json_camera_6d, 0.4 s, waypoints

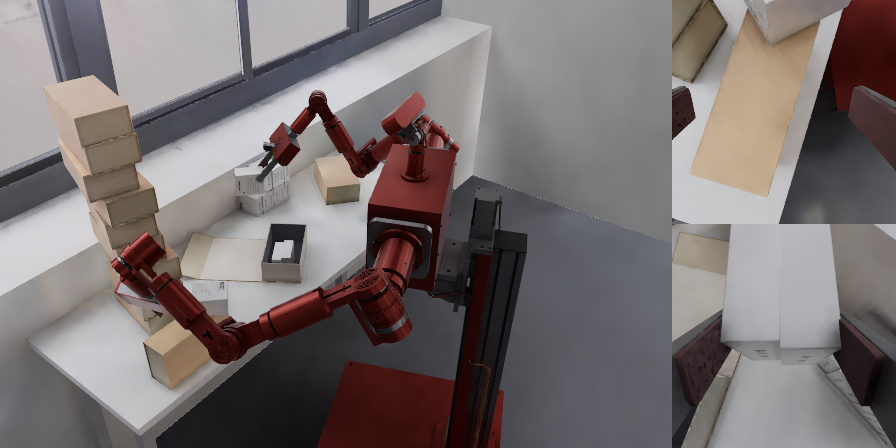R -250 -164 2169, -64 71 29, -22 -52 82, 52. L -388 228 1623, 17 45 88, 94 20 -28, 94. Base. Head -12 41. Camera 1293, 0 -83 -56
{"right": {"position": [-0.250, -0.164, 2.169], "rotation": [-0.737, -0.465, -0.491, -0.217, -0.525, 0.823], "gripper": 0.052}, "left": {"position": [-0.388, 0.228, 1.623], "rotation": [0.303, -0.869, 0.391, 0.938, 0.199, -0.284], "gripper": 0.094}, "base": [0.000, 0.000, 0.000], "head": [-0.210, 0.720]}

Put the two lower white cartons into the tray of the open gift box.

{"right": {"position": [-0.239, -0.118, 2.122], "rotation": [-0.863, -0.488, -0.131, -0.045, -0.183, 0.982], "gripper": 0.011}, "left": {"position": [-0.388, 0.227, 1.623], "rotation": [0.304, -0.869, 0.391, 0.937, 0.200, -0.285], "gripper": 0.094}, "base": [0.000, 0.000, 0.000], "head": [-0.210, 0.719]}
